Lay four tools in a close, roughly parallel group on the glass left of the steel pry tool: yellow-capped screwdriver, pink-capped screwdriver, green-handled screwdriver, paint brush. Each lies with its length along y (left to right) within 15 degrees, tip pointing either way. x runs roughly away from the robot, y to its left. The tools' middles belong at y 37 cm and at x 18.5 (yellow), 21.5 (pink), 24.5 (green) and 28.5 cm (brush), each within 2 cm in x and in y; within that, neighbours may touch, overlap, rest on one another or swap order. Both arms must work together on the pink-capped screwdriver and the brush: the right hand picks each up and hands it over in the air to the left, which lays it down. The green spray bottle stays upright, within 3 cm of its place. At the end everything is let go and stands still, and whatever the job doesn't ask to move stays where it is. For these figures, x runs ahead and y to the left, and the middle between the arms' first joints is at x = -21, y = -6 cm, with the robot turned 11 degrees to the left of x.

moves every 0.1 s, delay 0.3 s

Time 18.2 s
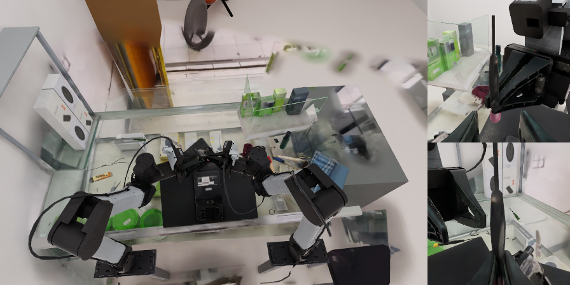C557 R494689358405502531531501595007 L488687354592506539539495408032

L500482503506499497500
L499484502505499497500
L499485502505499497500
L499484502505499497500
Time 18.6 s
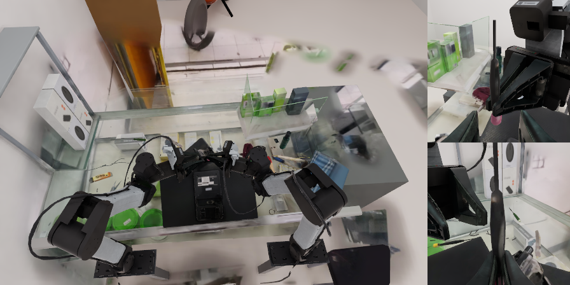C557 R494689358405502531531501595007 L488686354592505539540495408032

L499485502505499497500
L499485502505499497500
L499485502505499497500
L499485502505499497500
L499485502505499497500
L499486502504499498500
L499488502504499498500
L500491501503499499500
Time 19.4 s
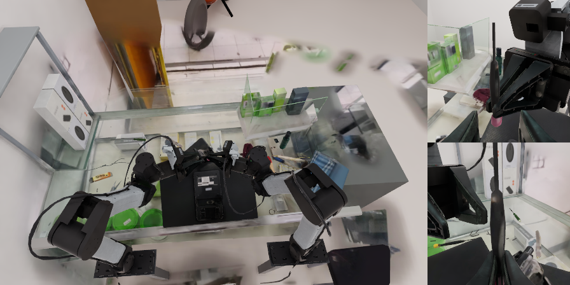C557 R494689358405502531531501595007 L488685354592504539540496408032

L500493500
L499494500
L499494500
L499494500
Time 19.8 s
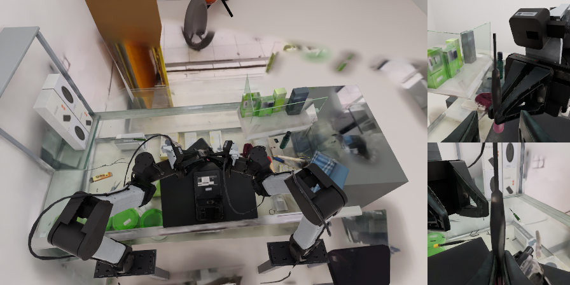C557 R494689358405502531531501595007 L488684355592502540540498408032

L499494500
L499494500
L499494500
L500494499
L500496500
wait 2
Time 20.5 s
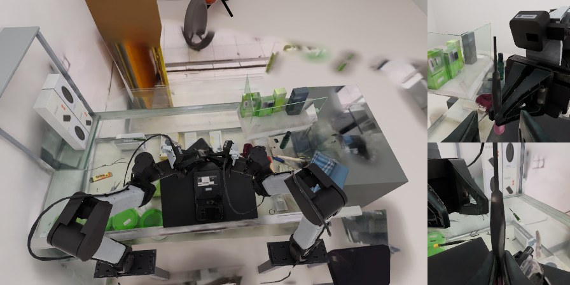C557 R494689358405502531531501595007 L488683355592502540540499408032

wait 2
L507504503
L514507506
L520510509
L522515511
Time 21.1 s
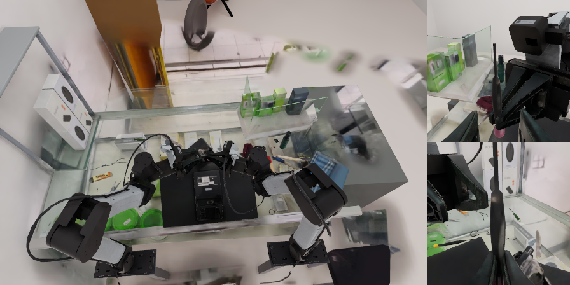C557 R494689358405502531531501595007 L488682355591501541541499409032

L518513511
L514509509
L510506507
L508507506
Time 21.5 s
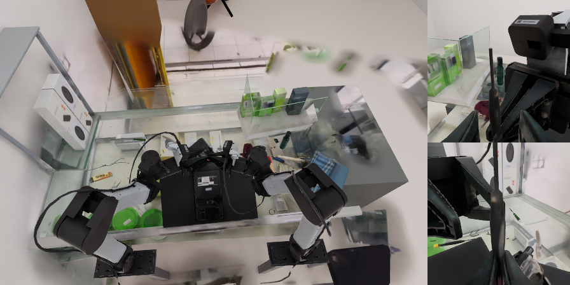C557 R494689358405502531531501595007 L494683358592501540540499408032

L506509505
L504510504
L503509502498500501467
L502510502498500501467
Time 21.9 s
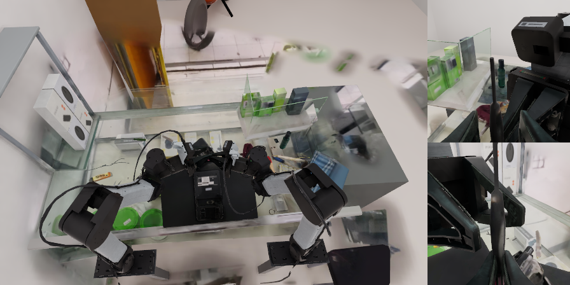C557 R494689358405502531531501595007 L497682359592500540540500408032

L502509501498500501486
L502510501498500501492
L502510502498500501492
L502509501498500501492
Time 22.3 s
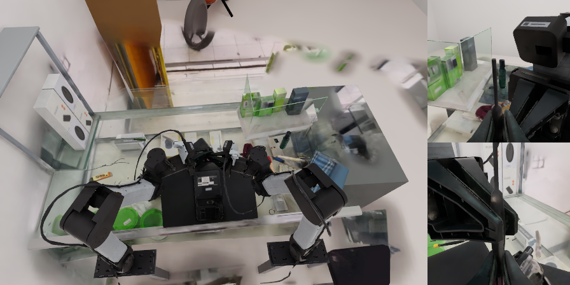C557 R494689358405502531531501595007 L497682359591500541541500409008

L502510501
L502510501
L502509501
L502510501
R500500499500500500527 L502510501
R500500499500500500527 L502509501
R500500499500500500521 L502510501
L502509501
L502510501
L502509501
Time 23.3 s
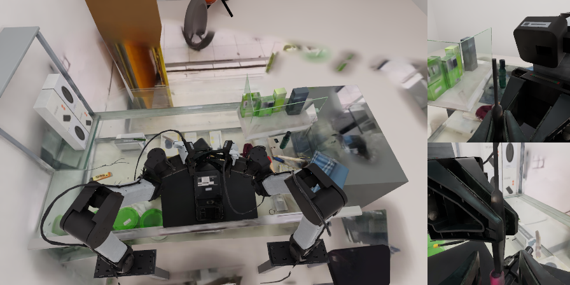C557 R494689358405502531531501595032 L497682360591500541541500409008

R508500497 L494510498
R516500494 L486510495
R529502490498502498500 L472512494499499504492
R538501486496504497500 L460514495499497507492
R538497484496504496500 L457512495500497509492
R535502486492506493500 L460517501500497514492
R532511489487508489500 L462527506499496519492
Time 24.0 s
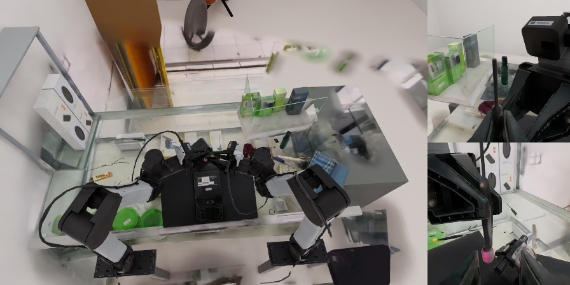C557 R500691358406504533533503594033 L492683360590501543543500410008

R524517491486507489500 L472531505497497518492
R525523492483509487500 L472531509497497521492
R527530493479511486500 L471528512498497523492
R523527495482510488500 L475521510498498519492
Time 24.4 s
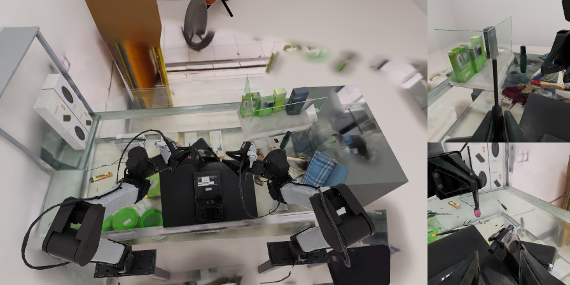C557 R512686355409509541541504591033 L477684362585511552551509415008

R525524495482512487505 L472523510497498521492
R527523496482513486505 L469527510496498523492
R522516497486511488500 L474525508496498519492
R525513497486511488500 L470526510496498521492
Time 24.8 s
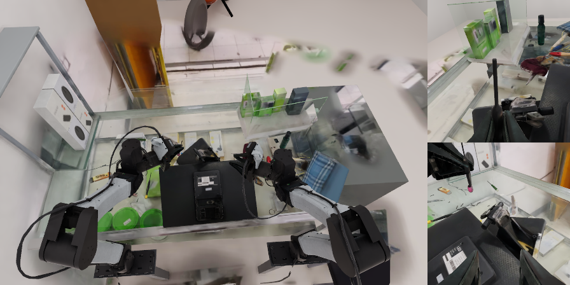C557 R517690355414523546549511586034 L470687367580524555552518417008

R528516495483512487500 L468531510494499524492
R524514496486510489500 L474527508494500519492
R525513494486511488500 L470530509493500521492
R527514492484512487500 L468536508490501523492
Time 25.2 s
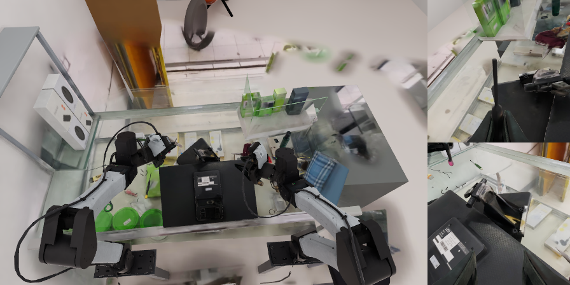C557 R524694355423538551560516578037 L462689371572538558551528419008

R533514492482515485500 L461537513489501527492
R537513492482516484500 L458536514489501528492
R538515491481516483505 L458537511488503529492
R538517489479516483505 L458539508486504529492
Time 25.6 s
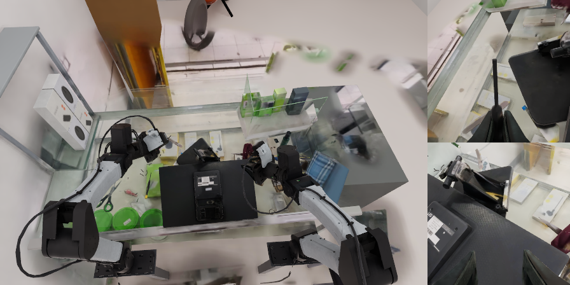C557 R530697355434553553570519569037 L453692377561552559546537420008

R538518488478516483505 L457539508485506529492
R539519487478517483500 L456538506484507528492
R539520485477517483500 L456538505482508528492
R539518484477517484500 L456537504481509527492
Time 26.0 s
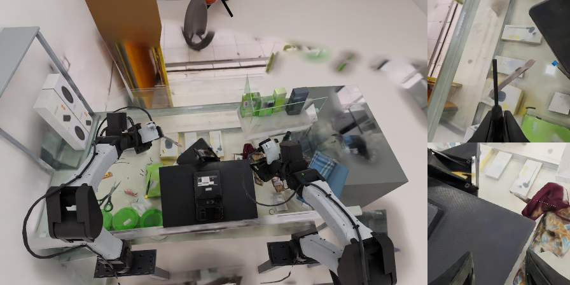C557 R541699356454571553584516553042 L439697387542572556534545417008

R539517485478517484500 L457537503480510526492
R539518485478518484500 L456538501478511525492
R537524484478516484500 L456538499477512524492
R534529484478515485500 L457538498476512522492
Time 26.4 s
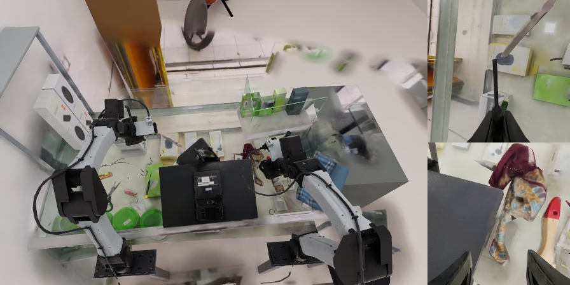C557 R551703356473586544593510536043 L426701395524585547517544412008

R525523485483511489500 L469534490478509516492
R516518486488507493500 L477539484478508511492
R509511489493504496500 L484541479479506507492
R507510492495502497500 L487542483480506505492
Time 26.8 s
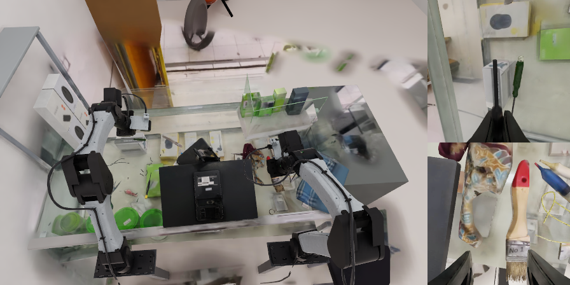C557 R559710355489594531597503523043 L415706401509593537502537407008

R506512492495502497500 L488541484482504504492
R505513491495502498500 L489537485484503503492
R505511491495502498500 L492529484486502501492
R505509490495501498500 L495526484487502500492
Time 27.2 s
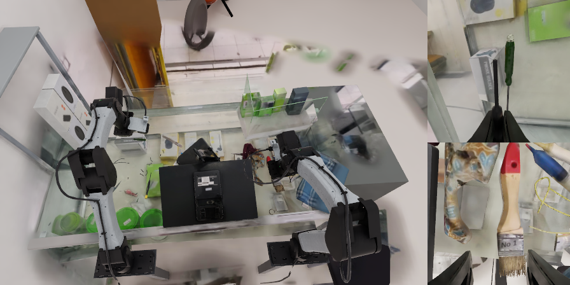C557 R561713354494596527598501520043 L410712402502596526493526404008

R504507491496501498500 L497526484488501499492
R504506491496501498500 L498528483488501499492
R504506490496501498500 L498531483488500498492
R504506490496501498500 L499532483488500498492
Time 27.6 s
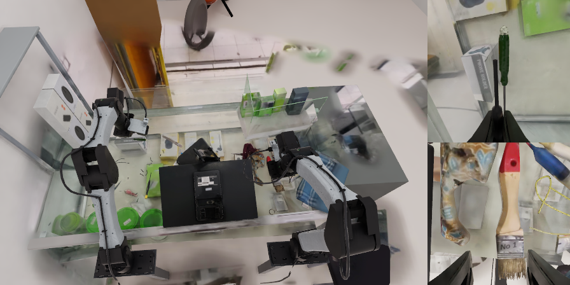C557 R561715354494596526598501520043 L408716402499598522491522403008

R504506490496501498500 L499532483488500498492
R504506490496501499500 L499530483488500498492
R504506490496501499500 L499528483489500498492
R504506490496501499500 L499526484489500498492
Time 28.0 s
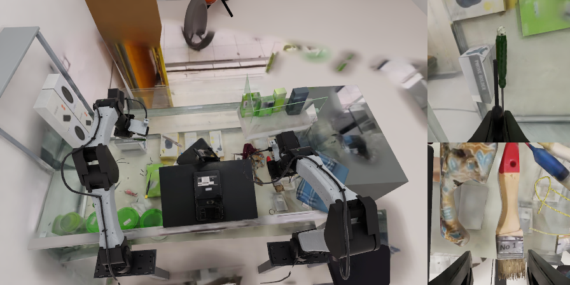C557 R561715354494596526598500520043 L408717402499598521490521403008

R504506490496501499500 L499524484489500498492
R504506489496501499500 L499524484489500498492
R503505490496501499500 L499523484490500498492
R502503493497500499500 L499521484490500498492
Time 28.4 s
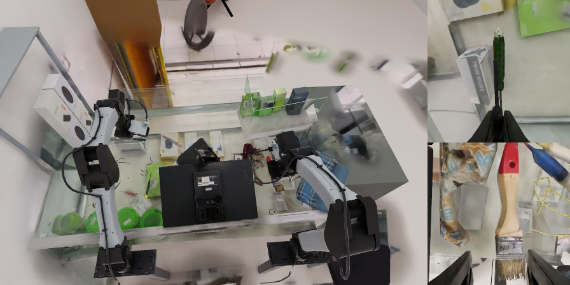C557 R562715354494596526598500519043 L408719402499598520490520402008

R502501494 L499521484490500498492
R502501494 L499521484490500498492
R502501494 L499521484490500498492
R502501494 L499521484490500498492
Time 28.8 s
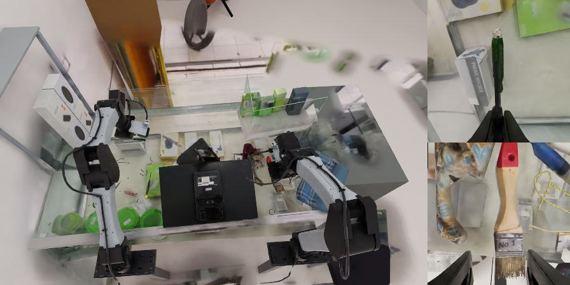C557 R562716353495597525598500519043 L408719402499598519490519402008

R502501494 L499521484490500498492
R502501494 L499519485491500498492
R501501494 L500513488493500499492
R501501495 L501507492496500499492
R501501496 L502503494
R501500497 L502503495
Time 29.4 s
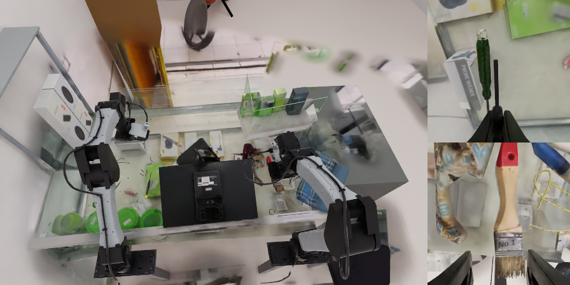C557 R562716353495597525598500519043 L407723400500599514491514401008

R501500498 L502503495
R501500498 L502503495
R501500498 L502503495
R501500498 L502503495
R501500498 L502503495
L502502496
L502500498
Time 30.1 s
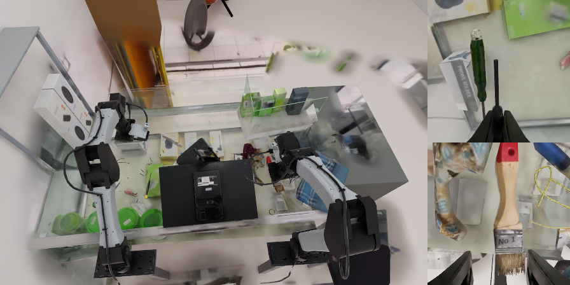C557 R562716352495597523598500519043 L407724399500599513491513401008

L502499499
hold
hold
hold
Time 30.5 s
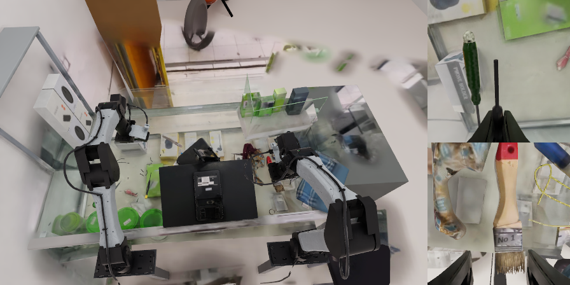C557 R563716352495597523598500519043 L407725398500599511491511401008

L502499500
L502499500
L502499500
L502499500
L502499500
L502504499499501499492
L502510499497501500492
L502516498496501500492
L503521497494500500492
L502518499495500500492
L502512501497500501492
L502504504
L502500504
L501500504501500501514
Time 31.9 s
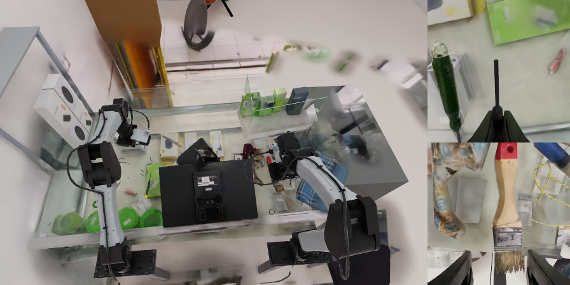C557 R563716352496597523598500519043 L408732396501600504491504400008

L501500504501500501513
L501500504501500501511
L501501504
L501501504
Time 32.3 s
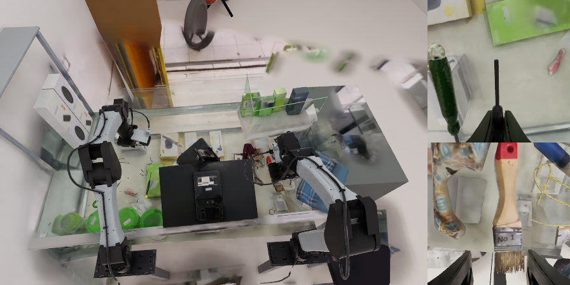C557 R563716352496597523598500519043 L408732396501600504491504400020

L501500504
L500500504
L500501504
L500492503502500501500
L500483503504500501500
L501462499508497501500
L503441495512494501500
L506437487513486499500
L509439485515479498500
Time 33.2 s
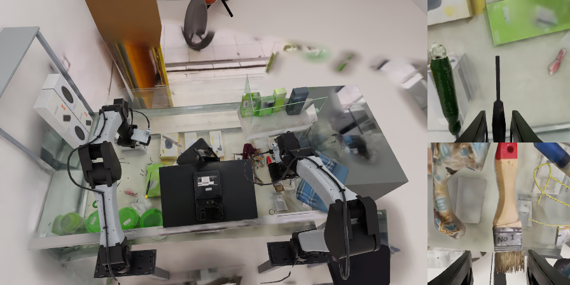C557 R563716352496597523598500519043 L408732396501600503491504400020

L512458481512474497500
L514476480508472495500
L514486482507470494500
L514486482507469494500
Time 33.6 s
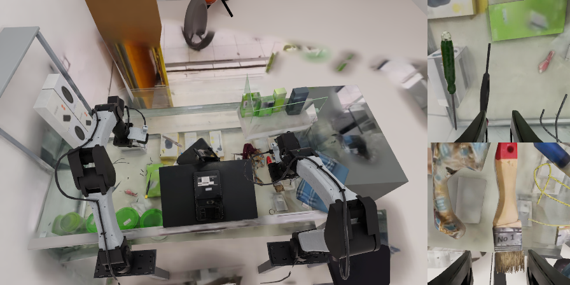C557 R563716352496597523598500519043 L409719389501600510503510401020

L514482482508468494500
L515478483509469494500
L515478484510469494500
L514481483509468493500
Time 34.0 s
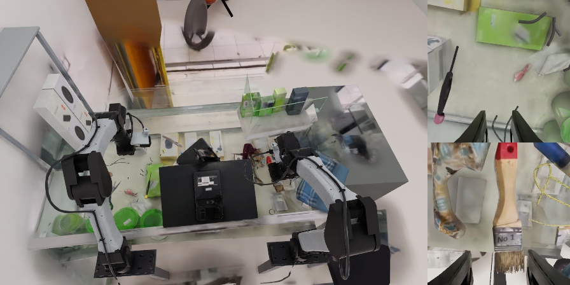C557 R563716352496597523598500519043 L413718378501600509529508405020

L514483482508468493500
L514484482508468493500
L515484481508468493500
L515484481508468493500
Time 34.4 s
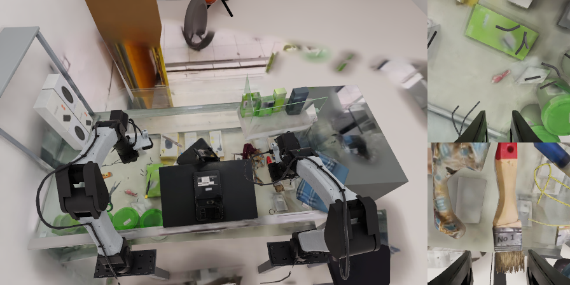C557 R563716352496597523598500519043 L417716368502599511558508419020

L515484481508468493500
L514484481508468493500
L514486481508468493500
L513486480508468493500
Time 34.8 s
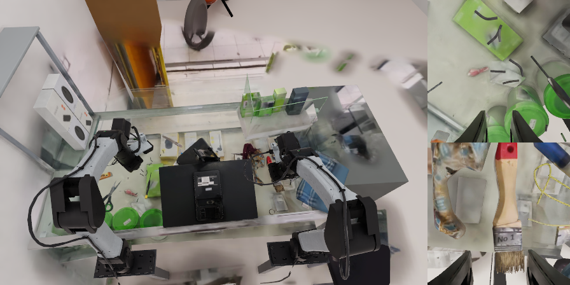C557 R563716352496597523598500519043 L421715358503599513579506439020

L513488480507468493505
L512489480507467493505
L508490490507475495500
L506497493505478496500
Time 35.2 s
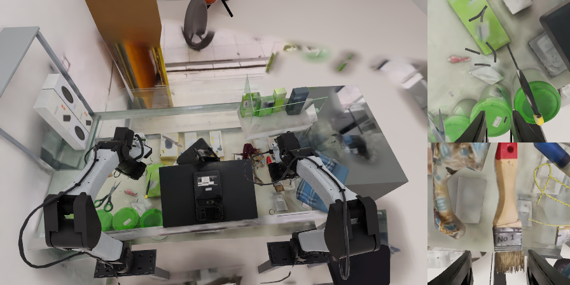C557 R563716352496597523598500519043 L425713350504599515592503460021

L504501496505481497500
L504505494504483498500
L504502496505486498500
L503500503506490499500
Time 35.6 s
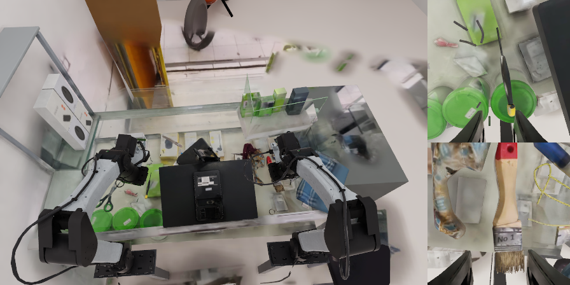C557 R563716352496597523598500519043 L429714343504599516599498484024

L501500508506493500500
L501501509506495500500
L500502509505497501500
L500505508504498501500
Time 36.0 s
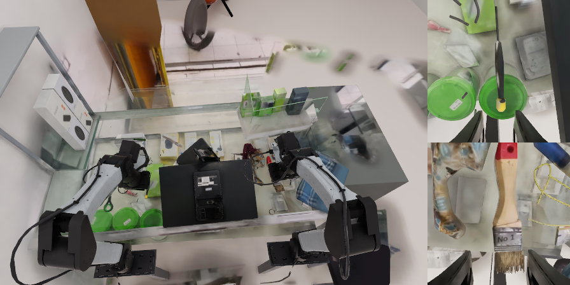C557 R563716352496597523598500519043 L430717339505599514600496493024

L500505508503498501500
L499504507503498501500
L499501507504498501500
L499499507505498501500
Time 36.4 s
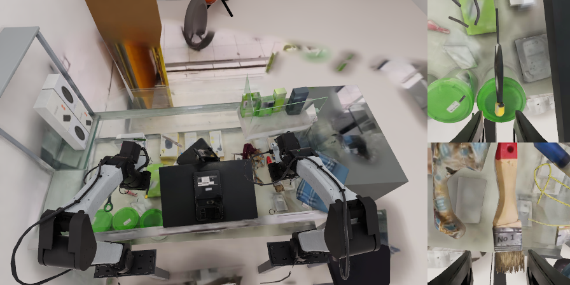C557 R563716352496597523598500519043 L430718340505599515600496495024

L499498507504499501500
L499497507504499501500
L499497507504499501500
L500497507504499501500
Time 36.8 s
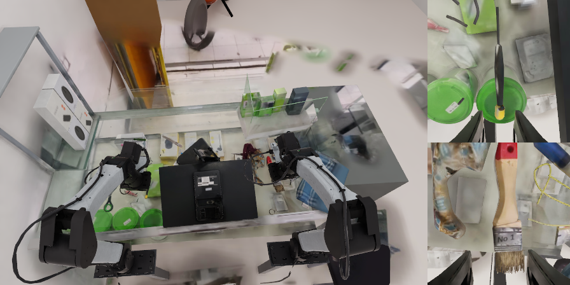C557 R563716352496597523598500519043 L430720340505599514600496495024

L500497507504499501500
L499497507504499501500
L499497507504499501500
L499497507504499501500
L500497507504499501500
L499497507504499501500
L499497506504499501500
L499497506504499501500
L499497506504499501500
L499497505504499501500
L499497505503499501500
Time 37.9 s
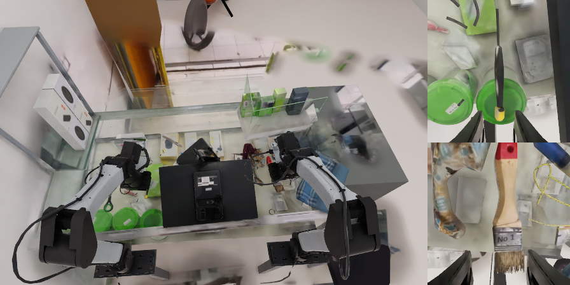C557 R563716352496597523598500519043 L430719340505599515600496495024

L499497505503499501500
L499497505503499501500
R501507499497500499500 L499503506501499502500
R503514498494500499500 L500509507499499502500
R506529496488501498500 L501520509495499503500
R508542495483501497500 L502527512492499503500
R506535496486500498500 L502519514495499503500
R504528498489499498500 L501512515498499502500
R503520500492499499500 L501506515501499502500
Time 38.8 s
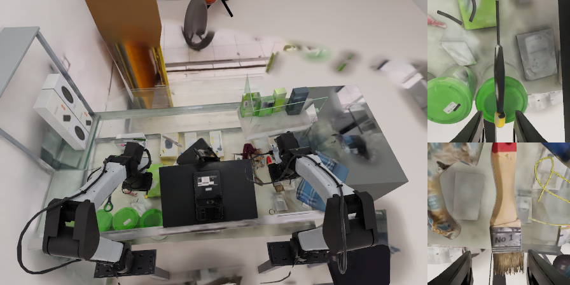C557 R564721351497599517598500518044 L431725340504600507600496496024

R502520501492499499500 L501506513500499502500
R501519501492500499500 L500508511499499502500
R500511503496500499500 L500503510
R500506504 L499503507
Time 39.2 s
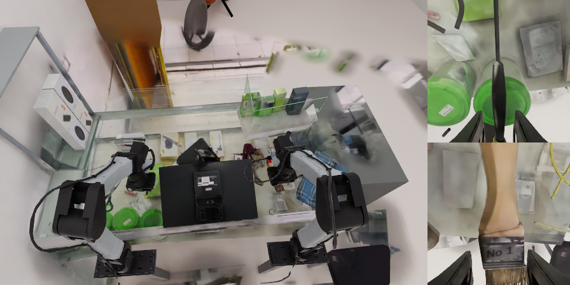C557 R565730349499600504598500518044 L431731341503600499600497496024

R500506502498500500460 L499503506502499502475
R500506502498500500460 L499503506502499502475
R499506501497500500464 L501503506502500501491
R499506501497500500464 L501503506502500500492
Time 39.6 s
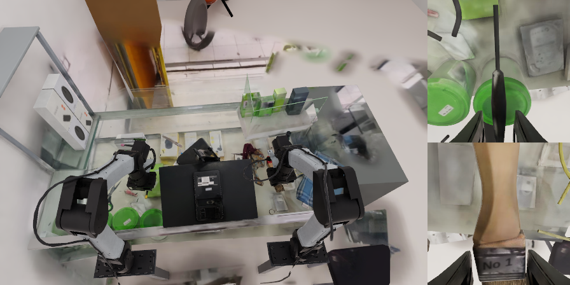C557 R566732349500600501598500518036 L430732342501600498600499496009

R499506501497500500464 L501503505502500500492
R500506500 L501503505501500500492
R499506500 L501503505
R500506499 L501503505
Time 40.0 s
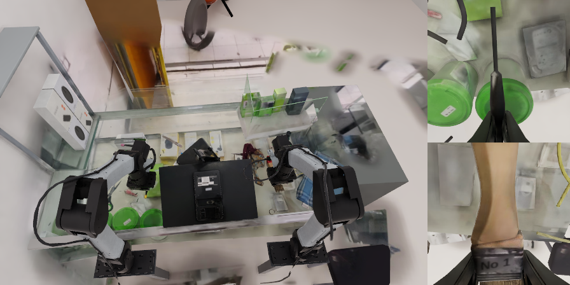C557 R566732350500600501598500518036 L430732342501600498600499496008

R500501498 L501494505
R500495498 L501485505
R500478498 L499465508502503501492
R500462500 L497447510502506501492
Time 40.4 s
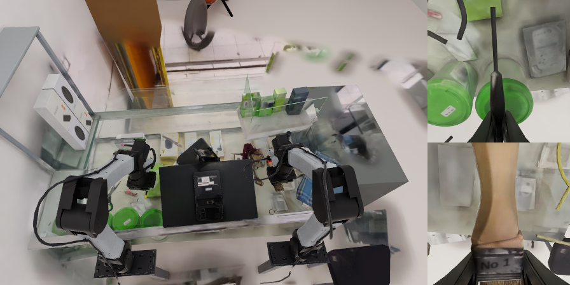C557 R566732350500600500598500519036 L430732342501600498600499496008

R500451500 L493449515503513501492
R500446496 L489460516503519501492
R500457491 L487477509501517502492
R501468488497500500490 L485488510500521502492
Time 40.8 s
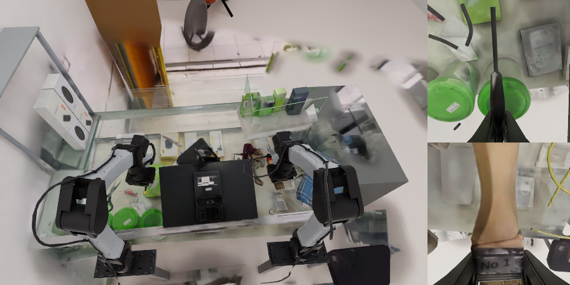C557 R565725352500600500598500519036 L431722347501600500600499492008

R501477487496500499490 L485494516500524503492
R501483490497500500490 L483496524501528503492
R500486494 L481496528503529503492
R500489496 L481495528503531503492
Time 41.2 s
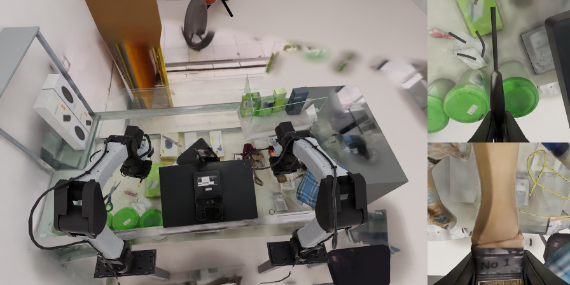C557 R565715352500600500598500519036 L428718350501600500596499474008

R500491497 L481495529503531503492
R500491498 L482495530503532503492
R500491499 L482496529503532503492
R500491499 L482496527503532503492
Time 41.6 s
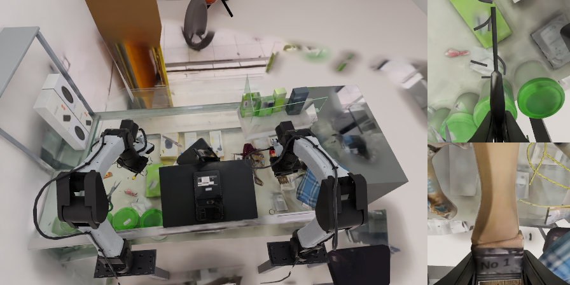C557 R565714351500600498598500519036 L423718357501600501588500452008

R500491499 L482496527503531503492
R500491499 L482496528503531503492
R500491499 L482496528502531503492
R500492499 L482496527502532502492
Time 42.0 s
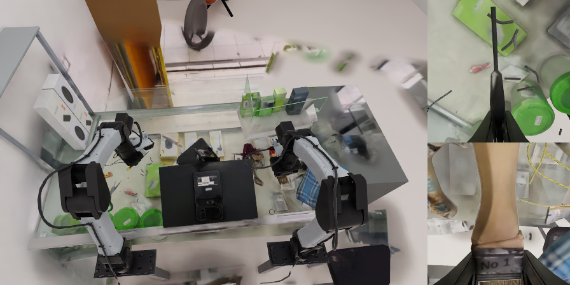C557 R565714350501600498598500519036 L418718366499600504571503429008

R499495500 L482496526502532502492
R499498499 L483497525502532502492
L484497525502531502492
L486498526501531501492
